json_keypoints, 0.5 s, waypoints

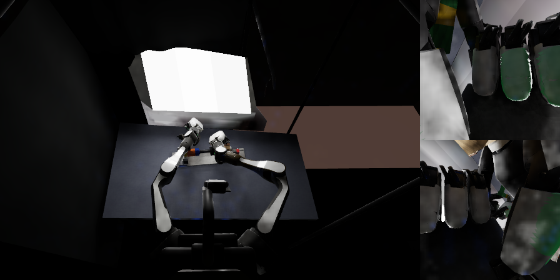R 522 -57 94, 0 3 -100, -100 -10 0, 39, tips 29 106 71, 32 41 76, 19 75 5, 35 73 -7, 50 72 -24. L 660 144 41, 0 -2 -100, 98 -21 1, 17, tips 39 -99 65, 37 -56 67, 19 -76 8, 34 -74 -5, 46 -74 -24. Camera -182 24 1294, 54 -1 -84, 0 -100 1
{"right": {"points": [522.1, -60.7, 214.2, 551.2, -54.3, 94.3, 492.8, -60.1, 94.2], "thumb": [28.8, 106.1, 71.1], "index": [31.6, 41.2, 75.6], "middle": [19.2, 75.3, 4.9], "ring": [35.2, 73.0, -7.3], "little": [49.7, 72.1, -24.1]}, "left": {"points": [659.0, 147.1, 161.2, 677.8, 140.2, 41.4, 641.3, 148.0, 41.1], "thumb": [38.9, -99.4, 65.0], "index": [37.4, -56.0, 67.4], "middle": [19.1, -75.9, 8.1], "ring": [34.1, -73.5, -5.4], "little": [45.9, -73.8, -24.0]}}

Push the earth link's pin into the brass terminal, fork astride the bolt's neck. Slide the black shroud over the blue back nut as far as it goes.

{"right": {"points": [522.2, -59.6, 213.7, 549.8, -53.1, 93.8, 494.0, -58.7, 93.8], "thumb": [28.7, 106.3, 71.1], "index": [31.6, 41.1, 75.7], "ring": [35.3, 73.0, -7.2]}, "left": {"points": [651.8, 183.8, 185.9, 664.6, 153.1, 70.2, 645.1, 157.3, 68.6], "little": [45.8, -73.7, -24.1]}}
